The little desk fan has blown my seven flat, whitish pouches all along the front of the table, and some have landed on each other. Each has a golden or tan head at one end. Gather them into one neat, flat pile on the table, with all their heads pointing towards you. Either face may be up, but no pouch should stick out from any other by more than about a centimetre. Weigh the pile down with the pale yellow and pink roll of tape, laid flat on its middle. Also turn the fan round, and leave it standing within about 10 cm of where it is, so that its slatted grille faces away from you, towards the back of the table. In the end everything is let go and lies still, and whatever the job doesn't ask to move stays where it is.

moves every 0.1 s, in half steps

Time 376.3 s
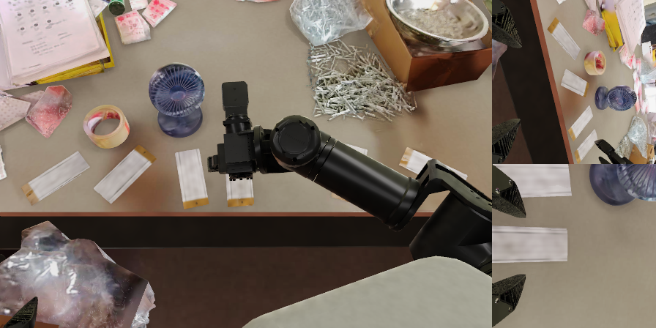C563 R498693346498594534600499509077e573625285 L407664277524558578596500470092e451645170

R518494500496494502500
R540490502492490501500
R561488510490490499500
R565486509490486499500e554460523
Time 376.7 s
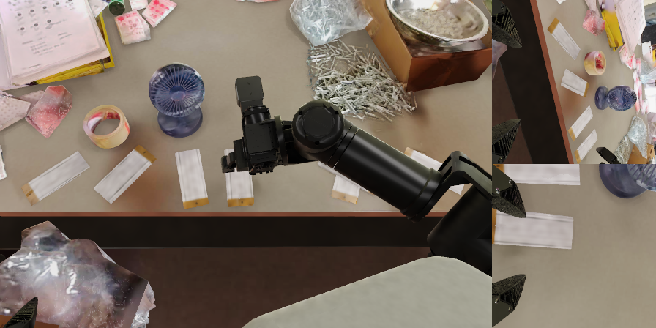C563 R506692345495596527598500517077e579622287 L407664277524558578596500470092e451645170

R556488508492488499500e546458523
R563490510492488495500
R564492504488486497500
R569492511490488497500
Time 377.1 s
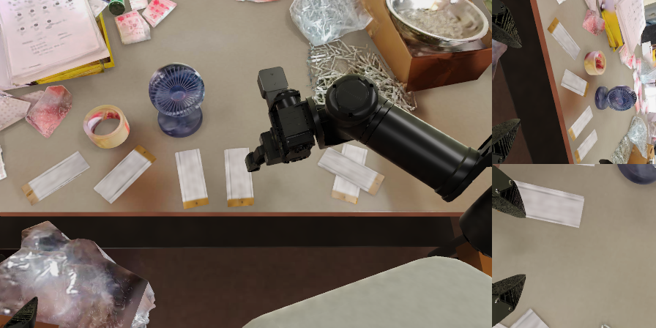C563 R519690346494598520596500528077e587615290 L407664277524558578596500470092e451645170

R569494509490488497500
R570496507488486497500
R569496509490488495500
R569494511490488495500
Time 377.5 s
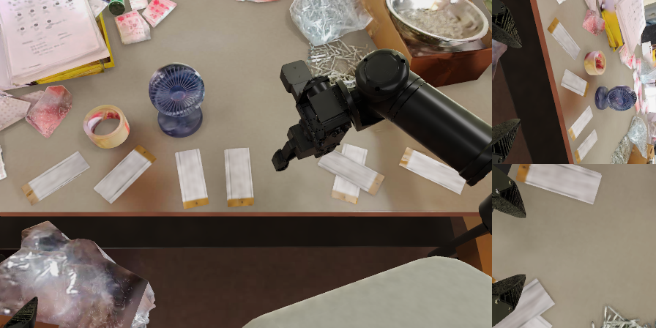C563 R533690346495599511592500539077e591609292 L407664277524558578596500470092e451645170

R570496507488486495500
R569494511491488493500
R567494509492488495500
R566494507490486495500e501452512
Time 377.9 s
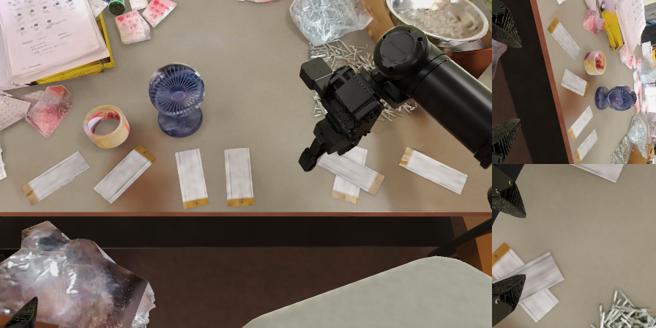C563 R547690346497600502587501550077e591603294 L407664277524558578596500470092e451645170

R565494509491488493500e499448514
R575492514493486489500
R571494509493484491500
R564494506493486493500
